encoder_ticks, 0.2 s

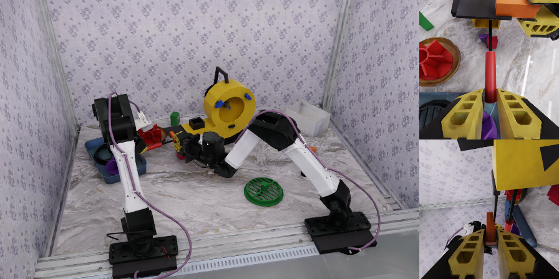R joints 53 137 75 65 15 95, 403 169 128, 78 63 3, -4 10 -99, 14. L joints 11 119 91 -60 39 83, 413 289 93, 16 -60 -78, -95 -32 5, 18. Camera -735 226 941, 80 -13 -58, -16 -99 0
2653,3608,2898,2785,2216,3128,14,2171,3401,3084,1362,2490,2990,18

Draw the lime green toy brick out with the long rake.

2649,3605,2896,2784,2207,3131,0,2162,3418,3091,1399,2521,2976,0
